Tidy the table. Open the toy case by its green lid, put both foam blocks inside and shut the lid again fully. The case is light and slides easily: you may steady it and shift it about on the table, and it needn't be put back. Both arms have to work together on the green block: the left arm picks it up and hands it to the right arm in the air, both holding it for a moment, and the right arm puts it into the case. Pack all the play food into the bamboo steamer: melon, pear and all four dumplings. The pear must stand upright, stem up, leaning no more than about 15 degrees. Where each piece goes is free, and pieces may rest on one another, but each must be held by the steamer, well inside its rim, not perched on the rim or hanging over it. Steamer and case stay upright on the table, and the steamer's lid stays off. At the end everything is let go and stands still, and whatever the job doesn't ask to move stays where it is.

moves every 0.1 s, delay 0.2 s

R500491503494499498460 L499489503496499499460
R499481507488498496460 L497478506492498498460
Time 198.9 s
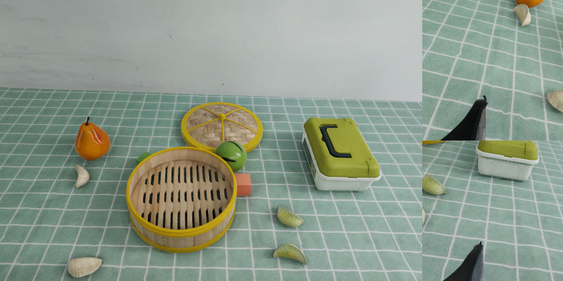C542 R580604287503536593599483503100 L429607289499541591597480510100

R496476512486496495467 L497467514489497498467
R494476515487494494487 L497462521487497498487
R491481516487492495500 L497463526486497498500
R493487511491494497500 L498475518490498499500
R491490513491494497500 L499482522491498498500
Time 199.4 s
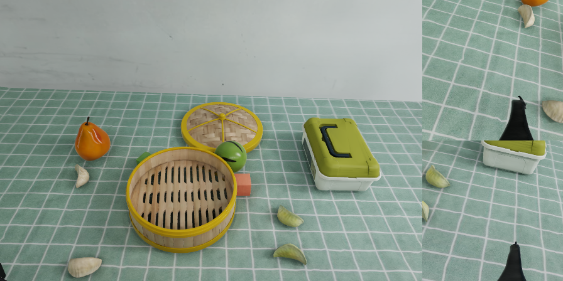C542 R579597291500552585597480512053 L428596295497555584597480517053

R489491517490493496500 L499485529489497498500
R487489521489491496500 L499481537487497498500
R492490516492494497500 L499485528491497498500
R490493517492494496500 L500491529492498499500
R487495521491493496500 L501496534490498500500
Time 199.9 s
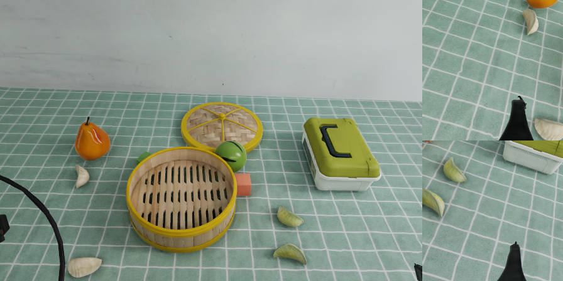C542 R575593297494564577594478525053 L428588306495567574595481523053

R485495525489492496500 L501495541489497500500
R490496519493494496500 L501496531492498500500
R488499520493493496500 L501501531493498500500
R484502522491492496500 L501506534491498500500
R481503527489490495500 L502506541490497500500
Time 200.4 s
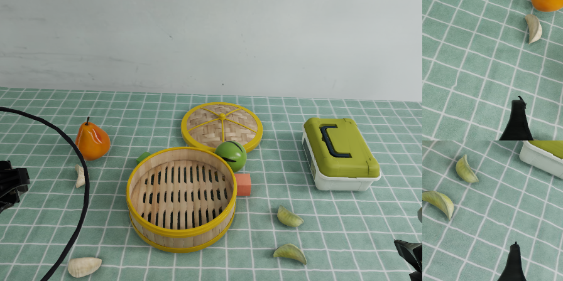C542 R571592305491573568591478536053 L428588319493576564595485528053

R485502520492493497500 L501505530493498501500
R484506520492493497500 L502509529493498501500
R481510522491492496500 L502513532492498501500
R477511527490490495500 L502517538491498501500
R483508520493493497500 L502512528494498501500
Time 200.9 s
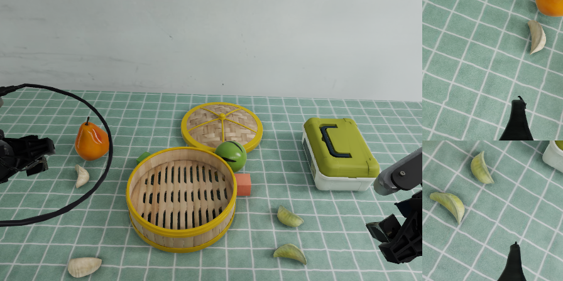C542 R564595315488583555585480549053 L429592333491584554594489533053

R482512519493492497500 L502515526494498501500
R479516521491492496500 L503519528493498501500
R474520524490490495500 L503524533492497501500
R481515518493493497500 L502518524494498501500
R482517515493493497500 L502519521495498501500
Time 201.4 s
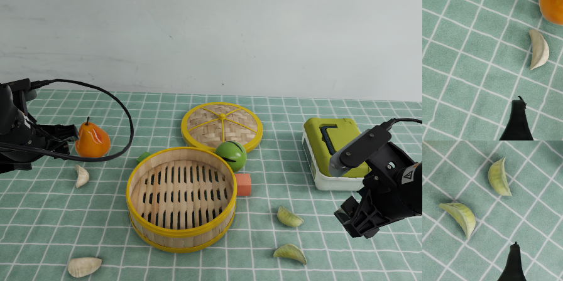C542 R555603325487590541577483562053 L431602347488589544593494537053

R482518514493493497500 L502520520495498502500
R481519514493493497500 L503521520495498502500
R483517512494494497500 L502519517495499501500
R486513510495495498500 L502515515496499501500
R491507506497496499500 L501508509
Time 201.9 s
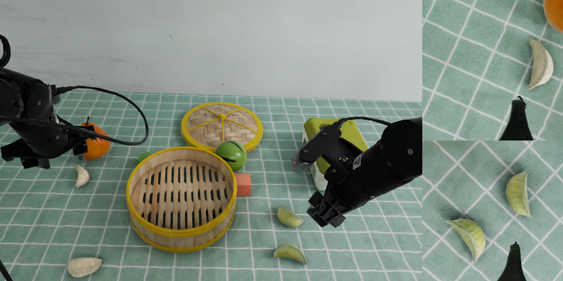C542 R549610330487594531571487569053 L431611355485592537592499540053

R493506505497497499500 L501506507
R493506504498497499500 L501506506498499501500
R492506504498497499500 L502506507
R493506504498497499500 L502507507
R493506505498497499500 L501506507498500501500
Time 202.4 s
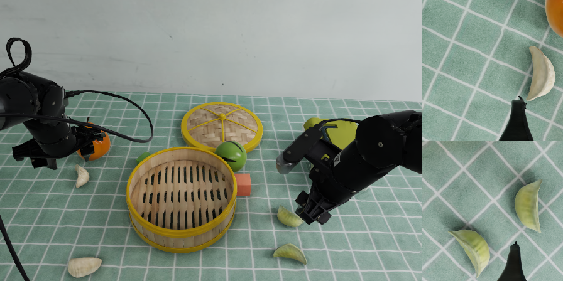C542 R546613332488595527568488572053 L432614357485593535591500541053

R494506504498497499500 L501506507
R494506504498498499500 L501505506
R495503502 L501503504
R497501501 L501500503
R498500501 L501499502
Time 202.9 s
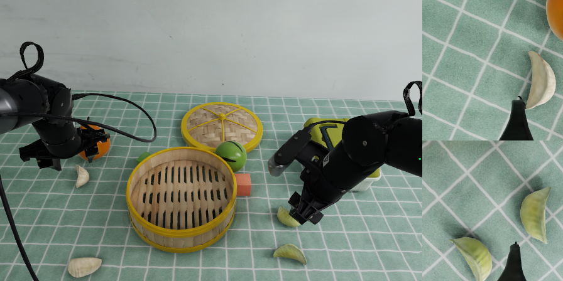C542 R544616333488596525566489574053 L432617359484593533591501541053

L501499502
L501499501
L501499501
hold
hold
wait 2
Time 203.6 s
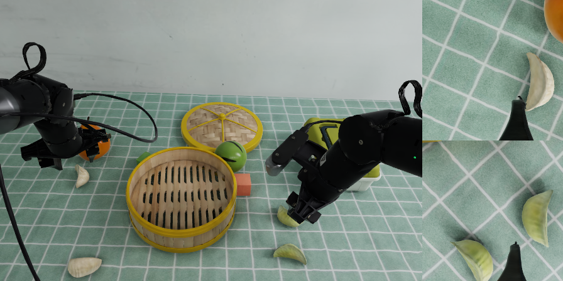C542 R544616334488596524566489574053 L432617359484593533591501540053

hold
R499508503499503500500
R497517506499505500500
R496527508500507500500
R495532511501507500500
R497529510502505500500
R499525506
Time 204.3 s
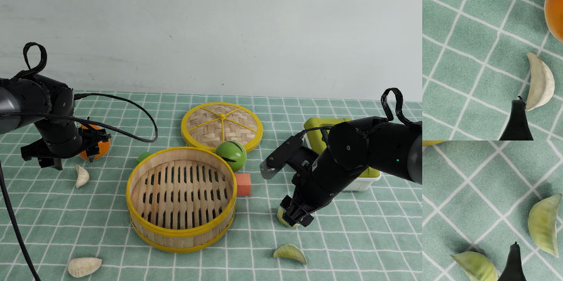C542 R542624336490597523571491570053 L432617359484593533591501541053

R500518504
R500514503
R500509502501500500495
R501506501501500500495
R501503500501500500490
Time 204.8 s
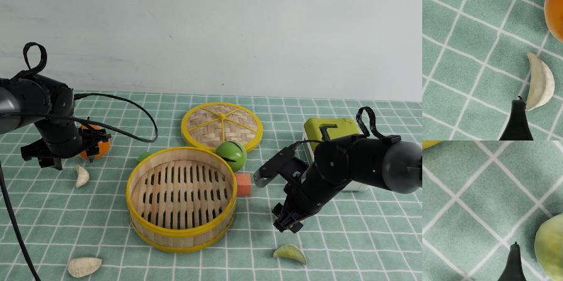C542 R542630337490597524572490569050 L432617359484593533591501541053

R501503500501500500490
R501503500501500500490
R501502500501500500490
R501502500500500500490
R501501500500500500490
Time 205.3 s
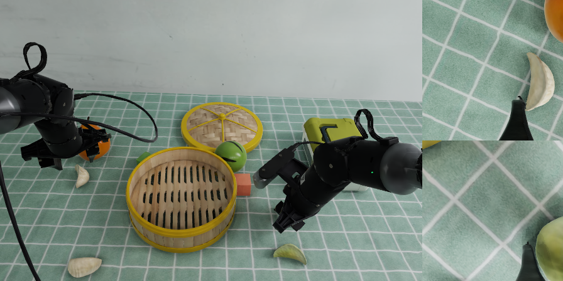C542 R542631337490597524572490569031 L432617359484593533591501541053

R501501500500500500490
R501500500500500500490
R501500500500500500490
R501500500500500500495
R500500500500500500495
